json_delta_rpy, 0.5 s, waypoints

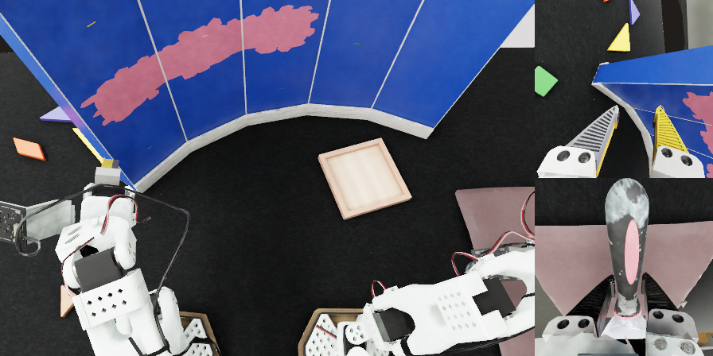R 85 -367 84, 9 -25 -96, 100 6 8, 20. L 172 177 169, 72 28 -63, 69 -22 69, 30. Camera -12 3 573, 42 -3 -91, -1 -100 2

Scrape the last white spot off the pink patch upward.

{"right": {"position": {"x": -41.6, "y": -26.2, "z": -9.4}, "rotation": {"roll": 3.2, "pitch": 0.8, "yaw": -9.7}, "grip": 0.00}, "left": {"position": {"x": -4.5, "y": 2.1, "z": -4.8}, "rotation": {"roll": -2.7, "pitch": -1.2, "yaw": 3.3}}}
